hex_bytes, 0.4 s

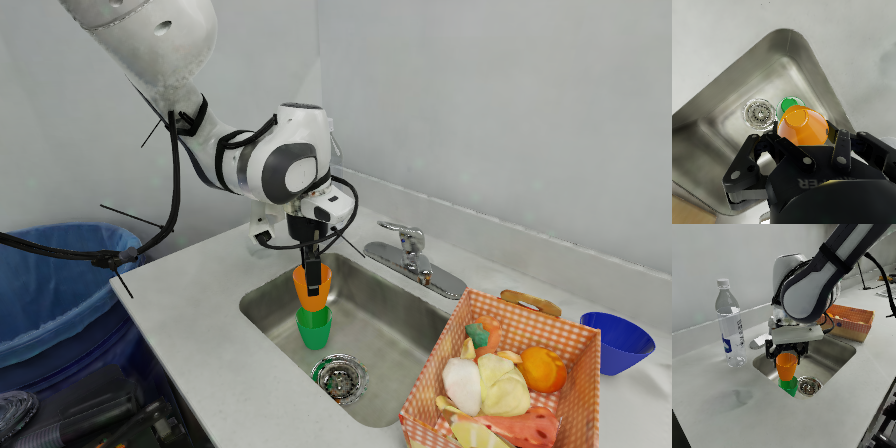R -65 449 569, -3 100 1, -17 -1 99, 78. Camera 614, -1 49 87, 100 3 0

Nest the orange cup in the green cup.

7FC7FD7FE7F780380C90A
